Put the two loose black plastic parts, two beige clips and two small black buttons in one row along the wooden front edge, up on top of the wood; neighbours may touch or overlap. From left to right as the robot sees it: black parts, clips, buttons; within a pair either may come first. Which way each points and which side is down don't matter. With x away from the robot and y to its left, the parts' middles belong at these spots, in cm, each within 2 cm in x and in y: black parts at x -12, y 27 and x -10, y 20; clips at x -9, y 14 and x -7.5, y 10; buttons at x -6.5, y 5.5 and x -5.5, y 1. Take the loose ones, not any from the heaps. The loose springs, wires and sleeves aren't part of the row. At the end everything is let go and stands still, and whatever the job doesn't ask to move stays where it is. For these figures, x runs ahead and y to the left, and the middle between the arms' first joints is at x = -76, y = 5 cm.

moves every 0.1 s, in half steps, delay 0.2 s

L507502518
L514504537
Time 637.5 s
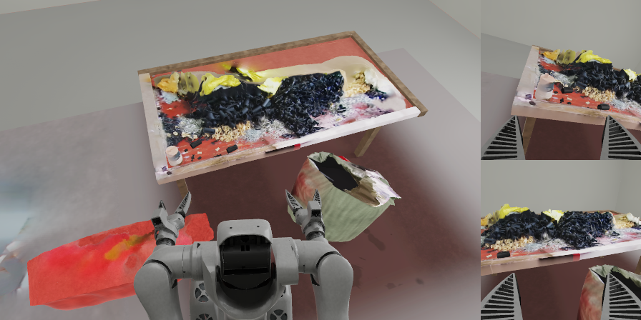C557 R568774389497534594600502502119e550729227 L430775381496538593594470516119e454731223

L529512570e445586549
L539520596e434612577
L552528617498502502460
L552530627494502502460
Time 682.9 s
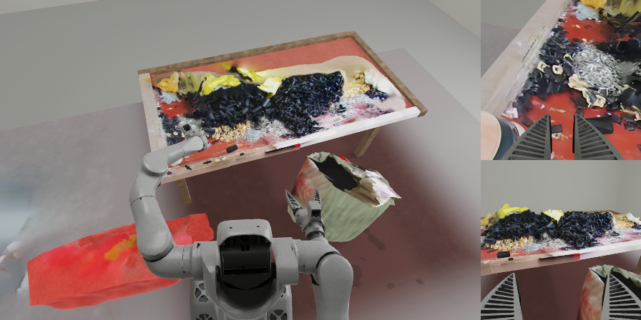C557 R568774389497534594600502502119e550729227 L425814483464577552582500557032e431698374

L496518500
L498516498e522506503
L500510498e516500503
L504494506
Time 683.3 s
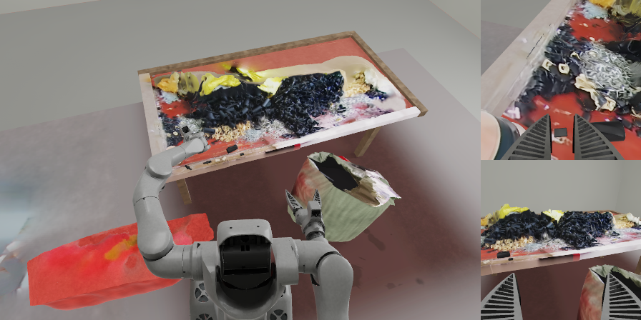C557 R568774389497534594600502502119e550729227 L423817482462577551581500559032e433701374

L502496502
hold
hold
hold
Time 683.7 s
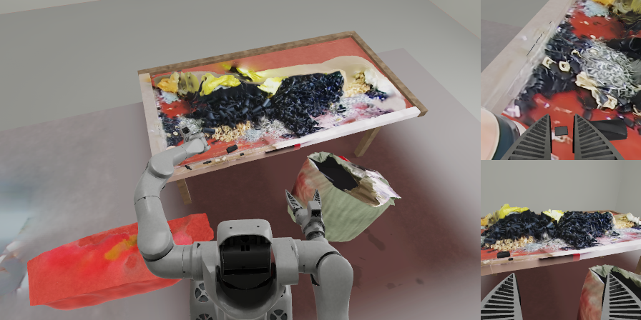C557 R568774389497534594600502502119e550729227 L423818482462577551581500559032e435701374

hold
L500512500502498502500
L500524500504498502500
L502534498504498504500
L502534498504500504500
L504528496
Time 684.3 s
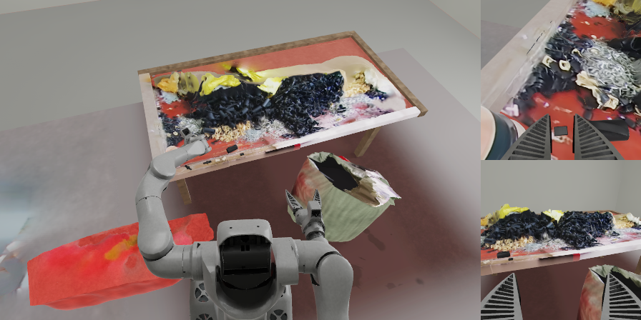C557 R568774389497534594600502502119e550729227 L423820483461576552580500560032e436703374

L500522496502500502500
L500512500
L500510498
L500506500
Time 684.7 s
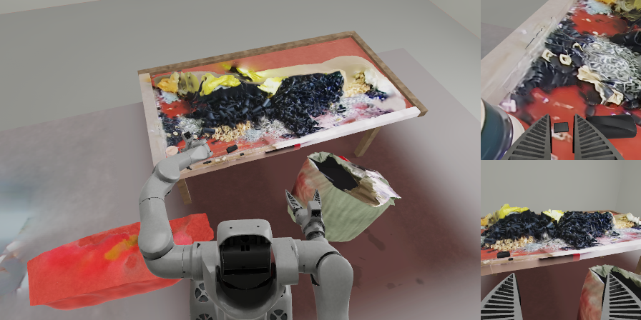C557 R568774389497534594600502502119e550729227 L423825482459574554580500560032e439708373

L500506500
L500504500500500500496
L502504498
L502504498
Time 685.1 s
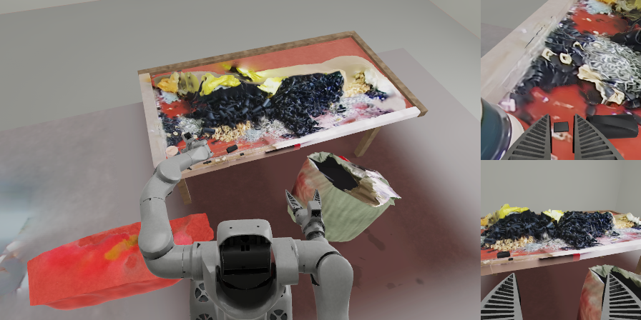C557 R568774389497534594600502502119e550729227 L423825482459574554580500561031e440709373

L502504498
hold
hold
hold
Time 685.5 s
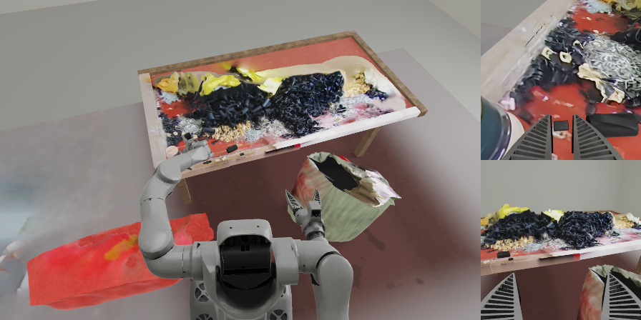C557 R568774389497534594600502502119e550729227 L423826482459574554580500560029e440709373

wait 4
L500500500500500500480
L500500500500500500480
L500500500500500500490
L500500500500500500491
L500500500500500500491
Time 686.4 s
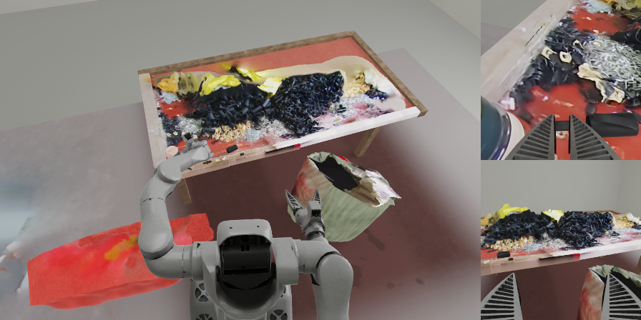C557 R568774389497534594600502502119e550729227 L423826482459574554580500560019e440709373

L502482498
L506466496
L512448495e484448507
L520440491e488442507
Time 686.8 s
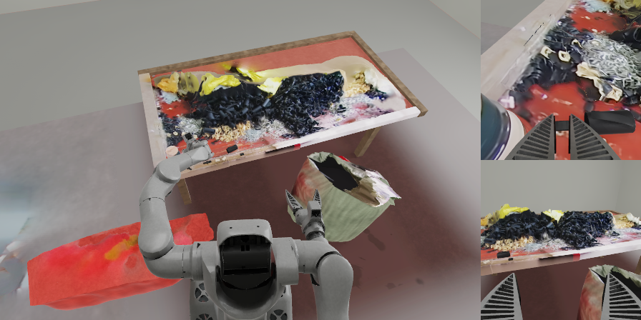C557 R568774389497534594600502502119e550729227 L425823481460574553580500560019e439706374

L518454499
L504478502
L494496498
L496498498
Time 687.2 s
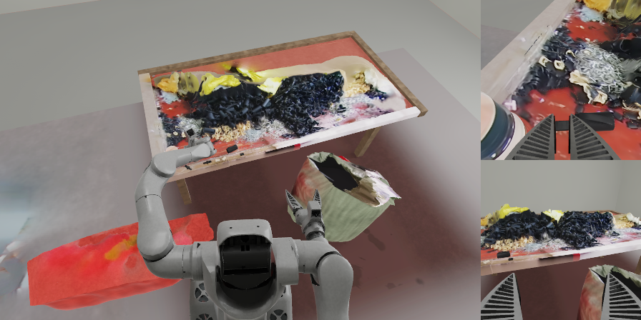C557 R568774389497534594600502502119e550729227 L428816481460574554580500560019e437699374

L496500496
L496500496
hold
hold
hold
